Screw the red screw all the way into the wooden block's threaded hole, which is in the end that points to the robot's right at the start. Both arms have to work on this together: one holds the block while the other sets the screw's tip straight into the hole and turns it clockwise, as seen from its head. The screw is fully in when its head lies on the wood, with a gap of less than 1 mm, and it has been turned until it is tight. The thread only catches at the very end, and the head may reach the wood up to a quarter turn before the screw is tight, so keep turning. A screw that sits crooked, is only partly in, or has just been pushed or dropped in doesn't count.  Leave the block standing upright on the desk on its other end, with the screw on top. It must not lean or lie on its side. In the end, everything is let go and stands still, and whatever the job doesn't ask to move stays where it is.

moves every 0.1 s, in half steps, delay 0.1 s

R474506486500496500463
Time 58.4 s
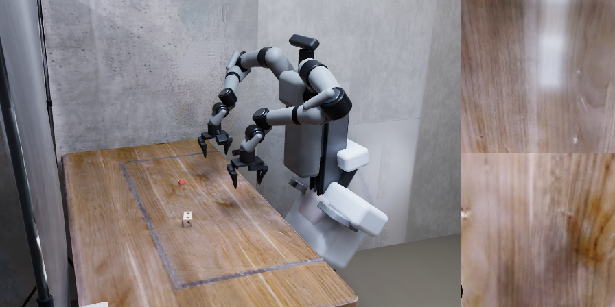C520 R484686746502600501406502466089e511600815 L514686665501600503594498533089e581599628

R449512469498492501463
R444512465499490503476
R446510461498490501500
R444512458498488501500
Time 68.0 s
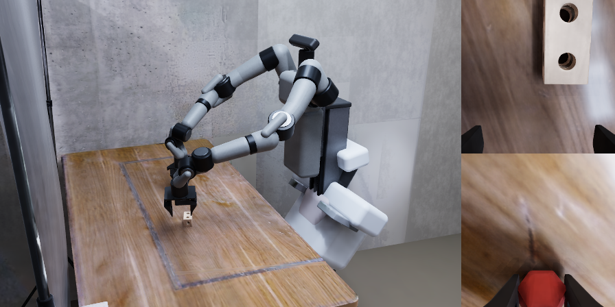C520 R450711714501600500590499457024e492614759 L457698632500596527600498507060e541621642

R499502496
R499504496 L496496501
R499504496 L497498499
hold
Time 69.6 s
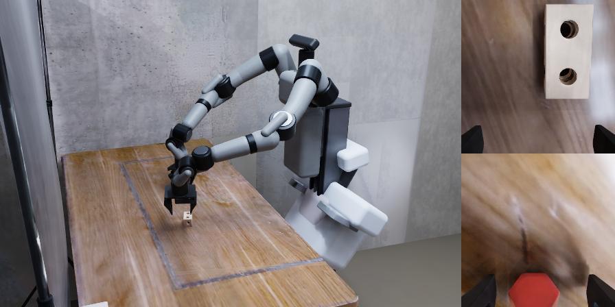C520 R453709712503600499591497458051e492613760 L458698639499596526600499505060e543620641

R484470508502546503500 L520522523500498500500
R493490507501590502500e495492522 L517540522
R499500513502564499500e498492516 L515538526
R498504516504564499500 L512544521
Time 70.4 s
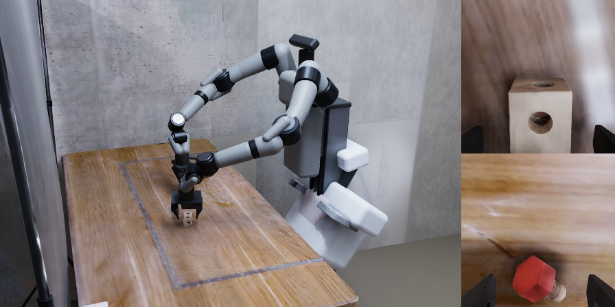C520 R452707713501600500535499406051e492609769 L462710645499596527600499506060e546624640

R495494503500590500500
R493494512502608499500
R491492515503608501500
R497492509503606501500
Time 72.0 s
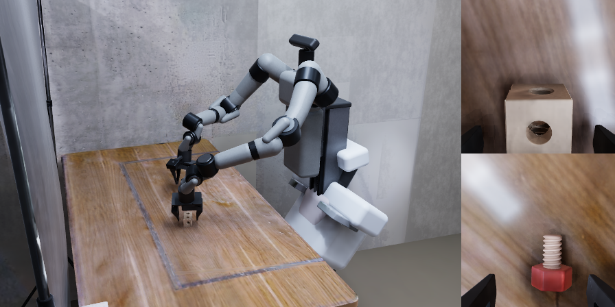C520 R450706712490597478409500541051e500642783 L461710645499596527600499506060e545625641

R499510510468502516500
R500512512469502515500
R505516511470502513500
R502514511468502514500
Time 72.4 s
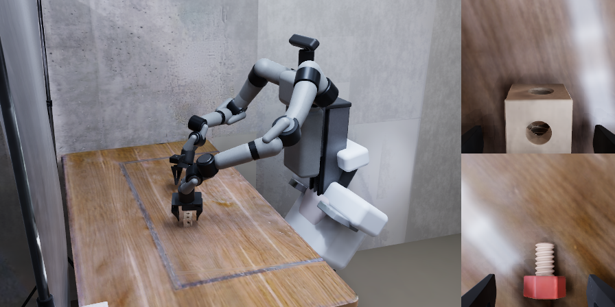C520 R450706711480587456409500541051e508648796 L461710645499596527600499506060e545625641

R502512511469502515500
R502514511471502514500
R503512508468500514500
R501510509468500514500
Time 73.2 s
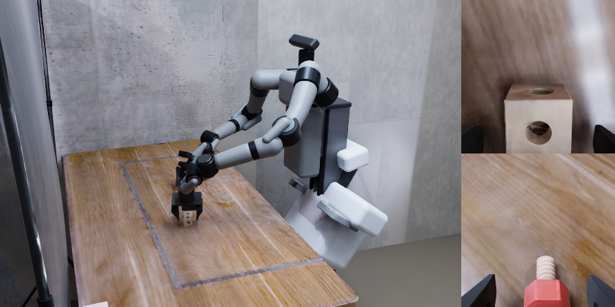C520 R450707711464550421409500542051e526657809 L461710645499596527600499506060e545625641

R501516509469502515500
R503512505484502508500
R504506499
hold
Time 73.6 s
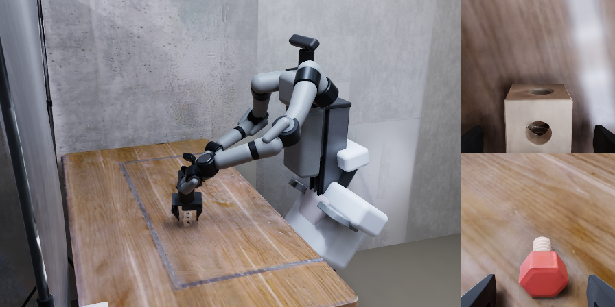C520 R451711713460538416410501543051e531661809 L461710645499596527600499506060e545625641

R496498501
R496496501
R496496501
hold
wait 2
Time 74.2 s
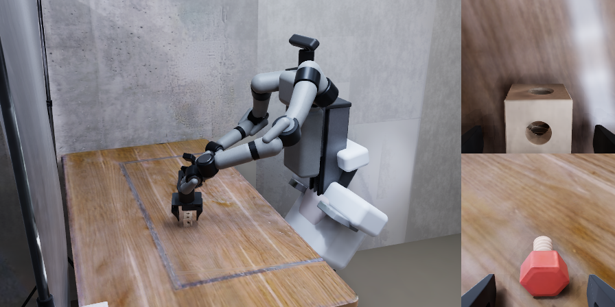C520 R451711713460538417410501543051e531661808 L461710645499596527600499506060e545625641

R496498498
R495494496
R494494492
R493492490
R496492493498498501460 L500500500500500500460
R496494498498498501460 L502500499500500500460
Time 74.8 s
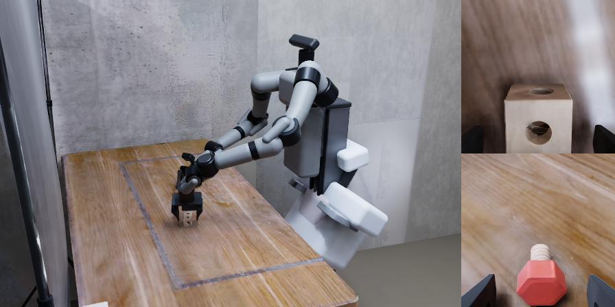C520 R450710712461538417410501543037e531661808 L461710645499596527600499506047e545625641

R499496498498500501463 L500500500500502500460
R499496496498500501476 L500500500500500500472
R499496496498500501476 L501500502502500499472
R499496498498500501476 L501500502502500499472
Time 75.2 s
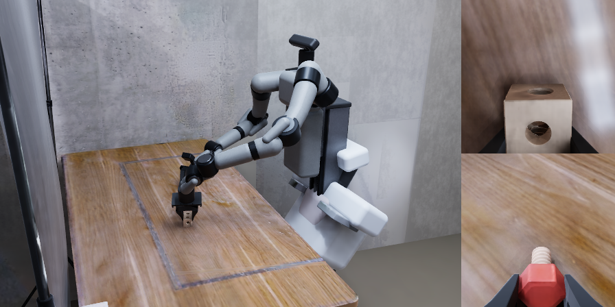C520 R450710712461538416409501543024e531661808 L461710645499596527600499506029e545625641

R497494499
hold
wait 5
R500478500506494513490 L500488500501502502490
R500458500512488528490 L501474502504502502490
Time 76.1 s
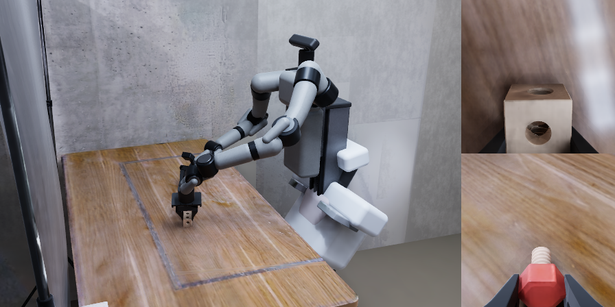C520 R450708712461538416409498542024e530660809 L461710645499596527600499506029e546625640

R503450498513484534490 L502466506508504504490
R506460498513484534490 L505468504507504507490
R514474496515484533490 L506472508507502507490
R517478496515486533490 L507476514507502507490
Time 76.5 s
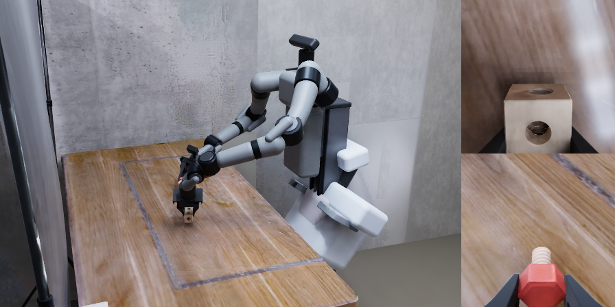C520 R450699711461536415409472530024e529656812 L462705648497594533600502504029e548624638

R519480492512486533490 L506482520507502507490
R520482494514484532490 L509486521507502507490
R522486493514484532490 L508484519508502509490
R519482492513486534490 L510488519510504508490
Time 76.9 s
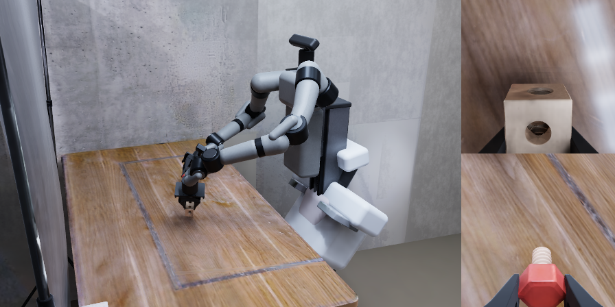C520 R454695709463534414416449516024e528653814 L463701652493592539600507502029e552622636

R521484491512486533490 L512490521509504506490
R522486490512484533490 L511490524509502506490
R521486491513484534490 L509486525508502509490
R521484491513486534490 L512488521507502507490
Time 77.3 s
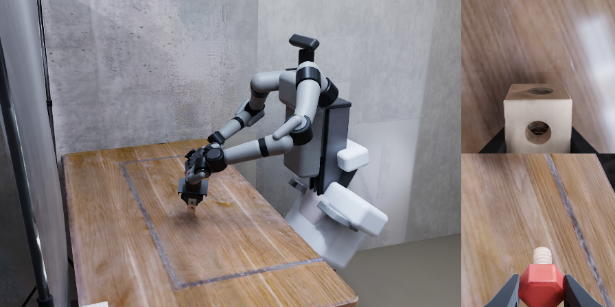C520 R458692707464533413430429502024e527651815 L465699657490589545599511500029e555622634

R521482491512486533490 L513488520509502506490
R521482491514484532490 L510488522509502506490
R521484491514484532490 L510488522510502508490
R522482490512484533490 L511488524510504508490
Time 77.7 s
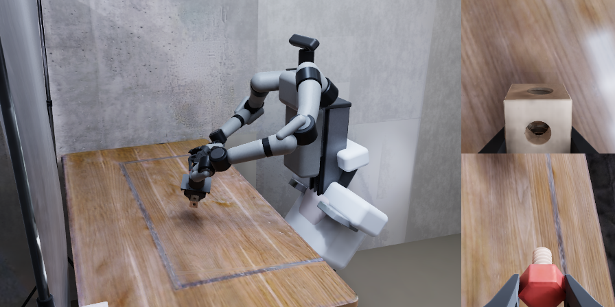C520 R462689705465533412449415488024e526649817 L467696661487585550599515499029e558621632

R523484492512486533490 L513488523509502506490
R523484492512486533490 L511488524509502506490
R521484491512484533490 L511488524509502506490
R519484492513484534490e487474506 L511488524510502508490
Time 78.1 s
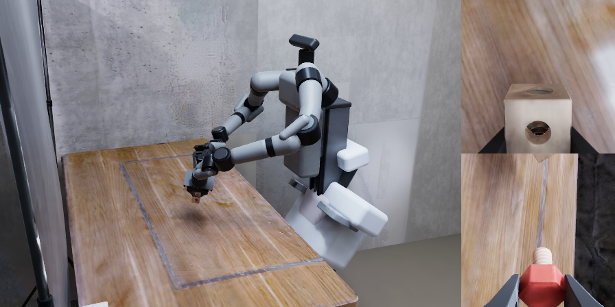C520 R466685704467533412472407476024e525646818 L469694666485582556598519498029e561621631

R521482491513484534490e484472505 L511488524510502508490
R519480492513486534490 L514488524509502506490
R514480493510488534490 L512488526509502506490
R521484491512486533490 L511486524510504508490
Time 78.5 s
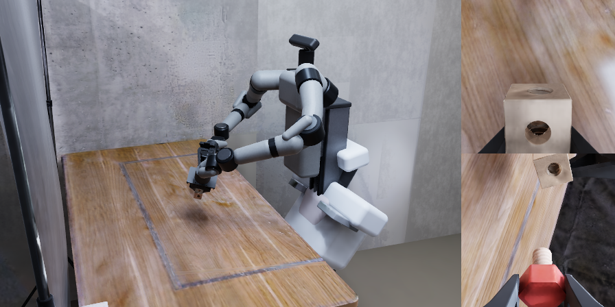C520 R471682701469533411498406466024e523642819 L471691671483577561597524498029e563621630

R521486491512484533490 L511488524510502508490
R519482492512484533490e485472503 L511488524509502506490
R522486493512486533490e483468504 L512486526509502506490
R516480492513486534490 L510486527510502508490
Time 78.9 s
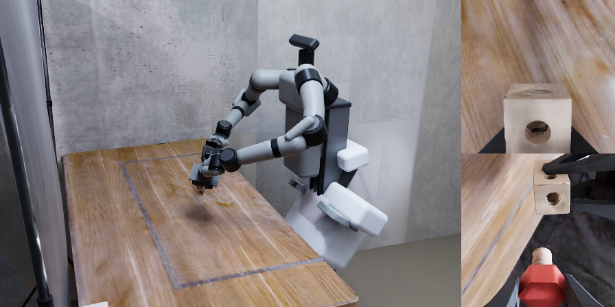C520 R476680700472535411523412458024e522639819 L472689675481572566596528497029e565621630

R510484482511488531490 L508492516507502503490
R510494475509490525490 L506498506
R510504479506492513490
R504502481501496504490e487502487
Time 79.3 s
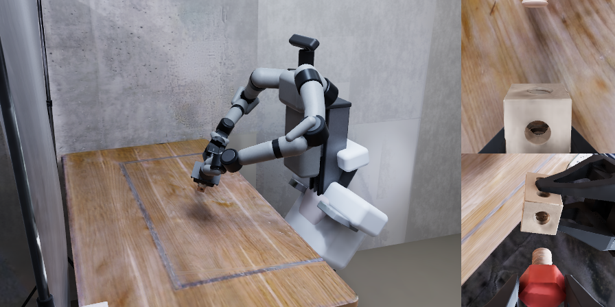C520 R478677696473535410542420456024e520638818 L473688677480570568595530497029e566621630

R496504483e486498486
R490504485
R491500487
R495502489
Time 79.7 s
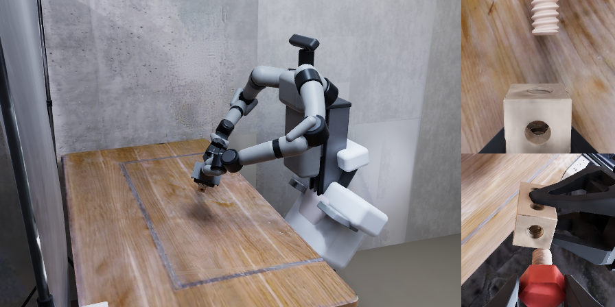C520 R478678693473535410542421457024e518639816 L473688677480570569595530497029e566621630

R496506491
R498506489e491498489
R500506488e488496489
R493500493
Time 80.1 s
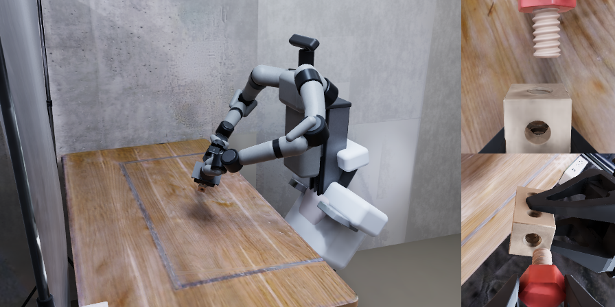C520 R478680691474536410542420456024e518640814 L474688678480570569595530497029e566621630

R491496497
R494498499
hold
hold
hold
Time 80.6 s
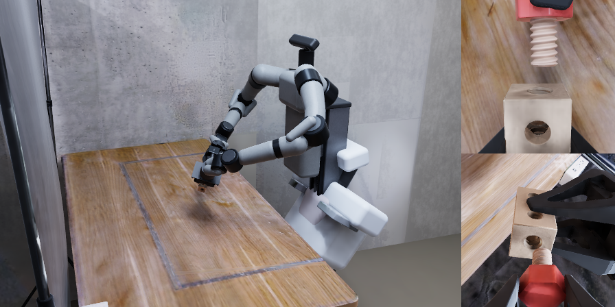C520 R477679691473535410542421456025e517640814 L474688678480570569595530497029e566621630

hold
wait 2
R499502498503502501490
R498506497506504501490
R497504495506506501490
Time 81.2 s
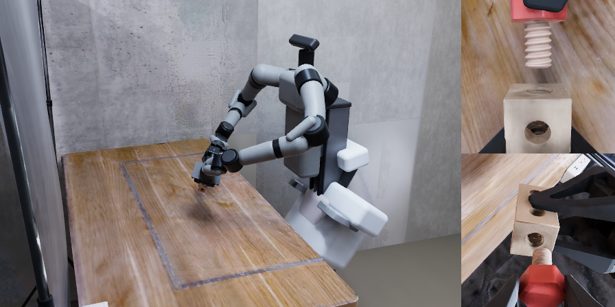C520 R476680691471536411542422454025e517640813 L474688678480570569595530497029e566621630

R500504493506504501490
R501504494
R501504494
R499502496e489490495
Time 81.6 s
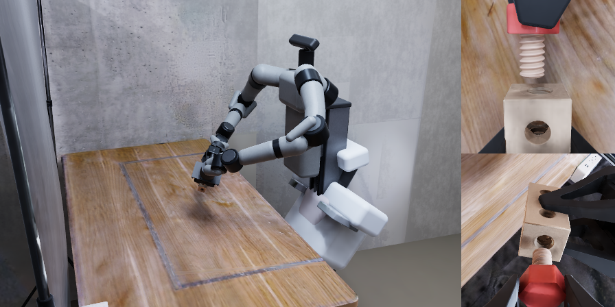C520 R476681690469538413542423452025e516640813 L474688678480570569595530497029e566621630

R501502494e489488495
hold
hold
hold
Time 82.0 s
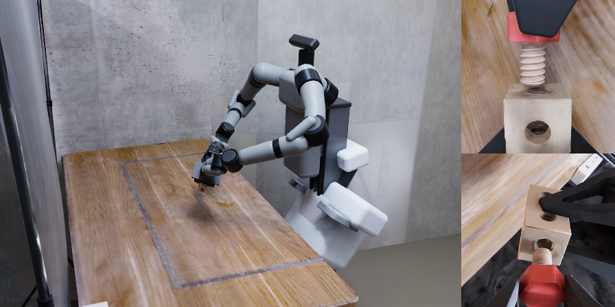C520 R476681689469539413542424451025e515640812 L474688678480570569595530497029e566621630

hold
R502500499
R503500498
R505502497
R505500497
R504500499
R504502499
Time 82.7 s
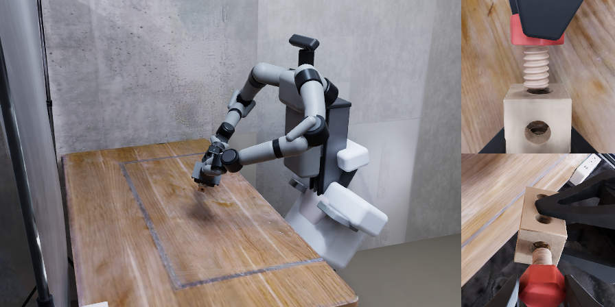C520 R476681689470538413542423452024e515640812 L474688678480570569595530497029e566621630

hold
Re494492499
Re494492499
hold
R497500502
hold
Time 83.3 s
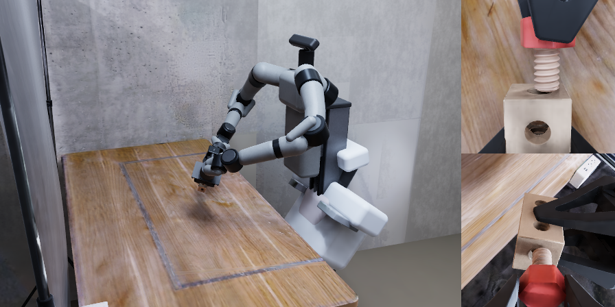C520 R477681688470538413542423452024e515639812 L474688678480570569595530497029e566621630

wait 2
R497500499
hold
R497502499
hold
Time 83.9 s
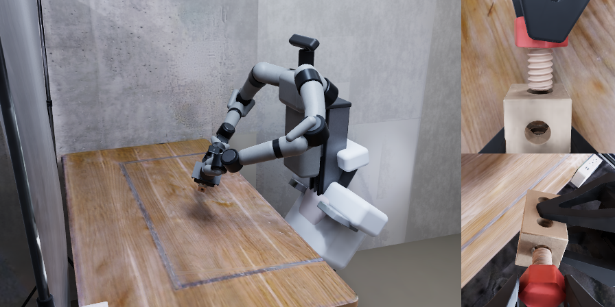C520 R476682689470539413542424451024e515639812 L474688678480570569595530497029e566621630

hold
hold
R499500496
R498500494
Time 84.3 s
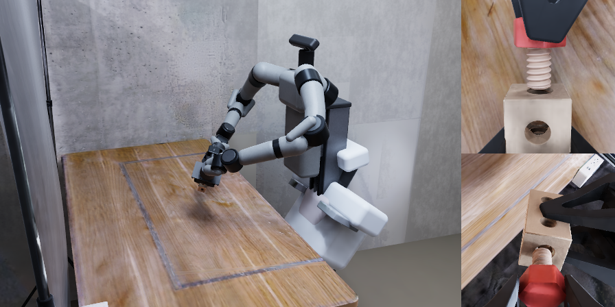C520 R476682689469539413542424451024e514639811 L474688678480570569595530497029e566621630

R501500494e492494496
R504498495e492490496
R502502499
R502504499
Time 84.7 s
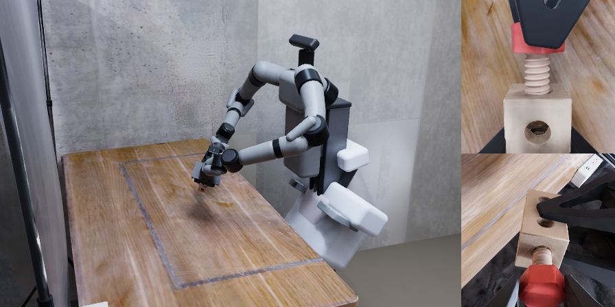C520 R476682688470539413542424451024e514638811 L474688677480570569595530497029e566621629

R500506500
R498506501
R497504499
R496500498
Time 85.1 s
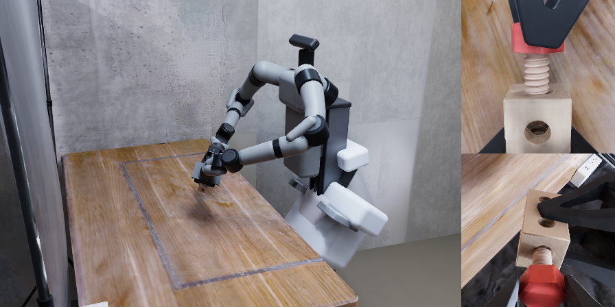C520 R476682688470538413542423452024e514638811 L474688677480570568596529497029e566621629

hold
R501500497
R501502497
R499502496
R497504492
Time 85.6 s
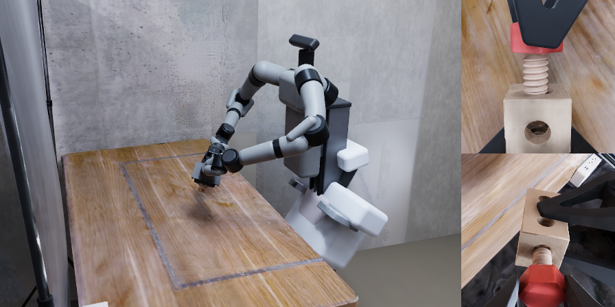C520 R476682687470538413542423452024e513638810 L474689677480570568596529497029e566621629

R500500500
R500500500 L498498504
L499498506
L498498504
R501500502 L498498504
R505500504 L498498504
R505502504 L498498504
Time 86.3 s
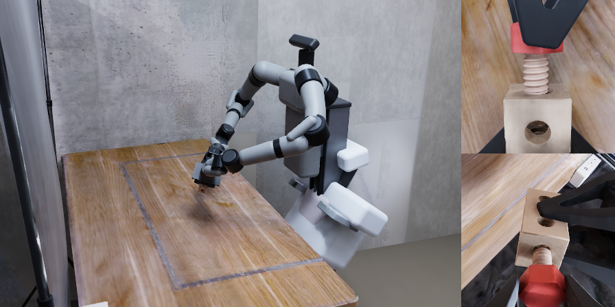C520 R476682687470538413542423452024e513639810 L474689676480571568596529498029e566621629

R507504503
R508504502
R510504501
R510504501
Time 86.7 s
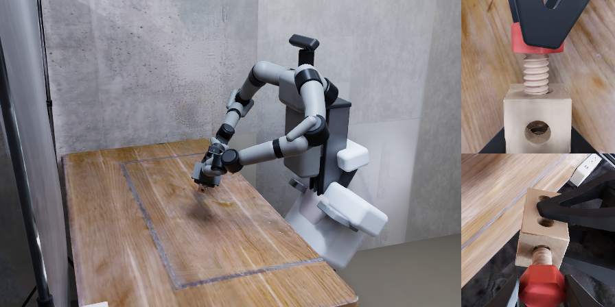C520 R476682687469538413542423452024e514639810 L474689677480570568596529498029e566621629

R509504499
R509502499
R507502500
R507502500
R509502499
R506502498
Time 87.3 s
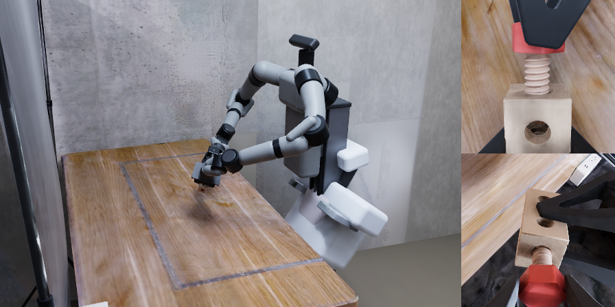C520 R476682687469538413543423452024e514639810 L474688677480570569595530497029e566621629

R504502499 L501502497
R503502501 L501502494
R503502501 L501502494
L502502496
L502502496
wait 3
R498504494
R496506486
R493510486
R493504483
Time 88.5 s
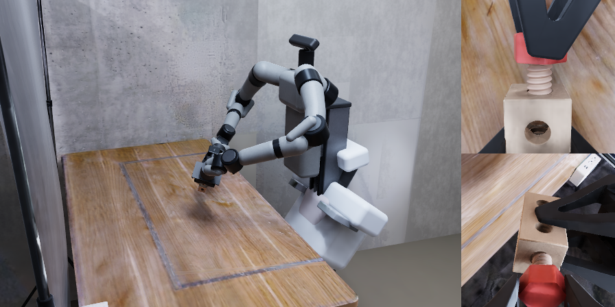C520 R476682686469538413542423452024e513640809 L474688677480570568595530497029e566621629

R492502488
R491502489
R490502488 L498498504
R490502488 L499498506
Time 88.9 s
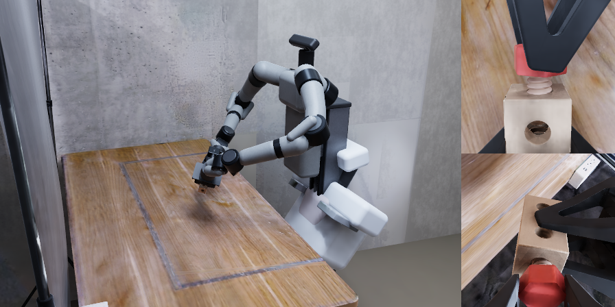C520 R476684684470538412542423452024e513641808 L474689676480571568596529498029e566621629

R489500491 L497496509
R489498495495516470490 L498494511
R488498496489530440490 L497494514
R491504501489538428490 L497494514
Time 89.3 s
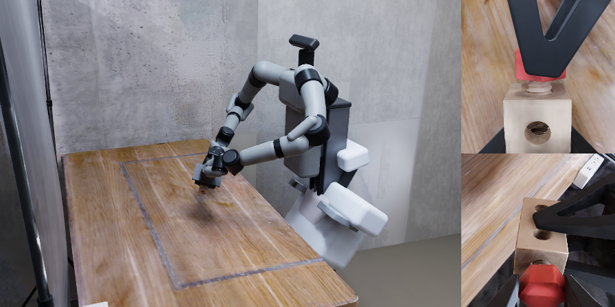C520 R476684683470541414520414452024e514644807 L474689675480571567596529498029e566621629

R491504501489538428490 L497494514
R491504501488538427490 L498494511
R493502500488538427490e506514494 L498494511
R494504502488538427490e504514492 L500496507
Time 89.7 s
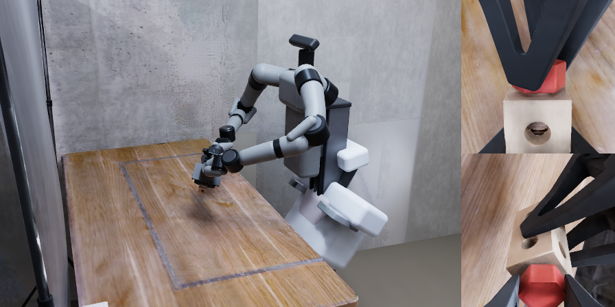C520 R476684683472549417462415463024e517648806 L474689676480571568596529498029e566621629

R491500501487536429490 L499496506
R494502499486536428490 L499496506
R493504500488538427490 L500496507
R494502499488536427490e511534476 L499498506
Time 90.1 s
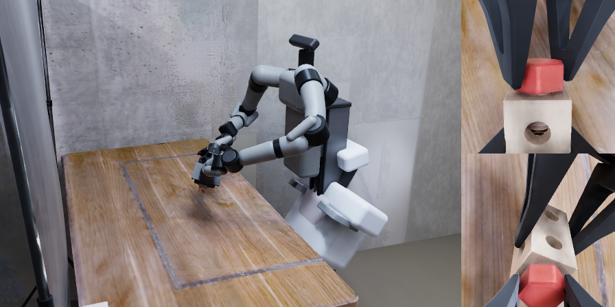C520 R476684683478554419417445486024e519654803 L474689676480571568596529498029e566621629

R496500498486536428490e510534472 L501498504
R496498498486536428490
R496500498486536428490
R499500496485536426490
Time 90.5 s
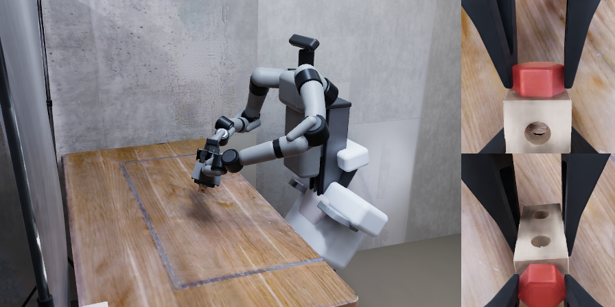C520 R475684683486556419401494512024e524663795 L473689677480570568596529498029e566621629

R501500494485538426490
R501500494484538424490
R500500493482536426490e548552394
R499500491482536426490e551540373
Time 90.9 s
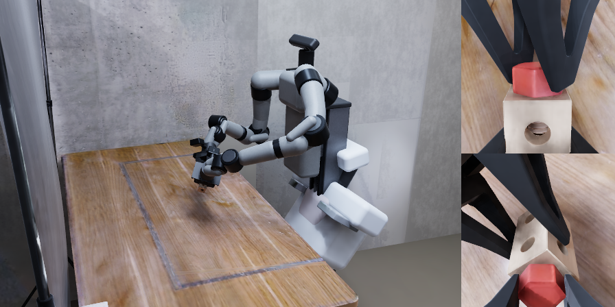C520 R475684683493554416418545535024e533674778 L473689677480570568595530498029e566621629

R498500494484536424490
R497498492489524454490
R500500500500500500490
R500500500500500500490
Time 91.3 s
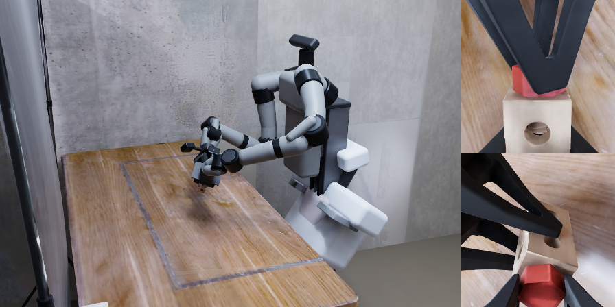C520 R475684683495550414441568543024e540679759 L473688676480570568595530498029e566621629

R503504501500502493490
R499500496497502492490
R499502498497502492490
R499502498497506488490
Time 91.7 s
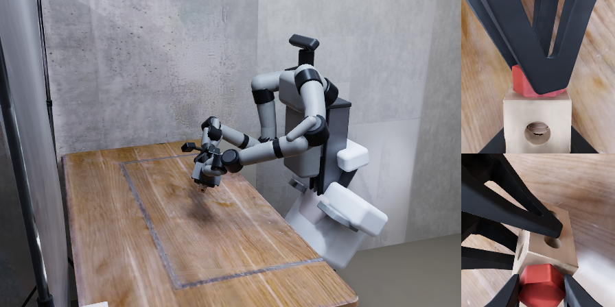C520 R476684683496551414443569544024e541679759 L474689677480570568596530498029e566621629

R501500497498504489490
R501500497497500495490
hold
hold
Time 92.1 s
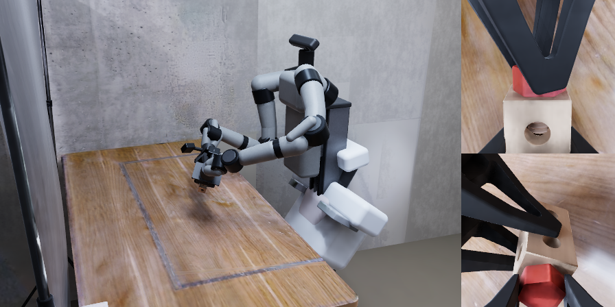C520 R476684683496551414446571545024e541679758 L474689677480570568596529497029e566621629

R498500497
R498500497
R496498498
R496498498
R498500497
L500500500500498500534
R496500498 L500500500501498502534
R496498498 L499500498500498500530
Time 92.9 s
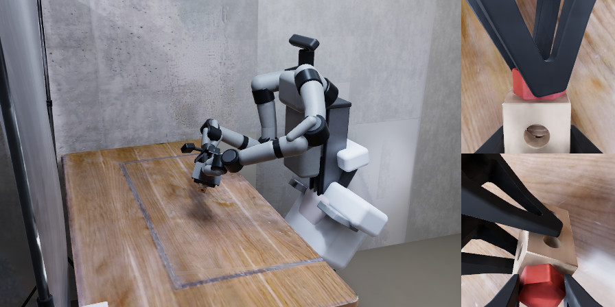C520 R476685683496550413447572544024e541679759 L474687679481569570595531496052e566621629

L499510484496496498510
L500510486
L500510486
L501506490
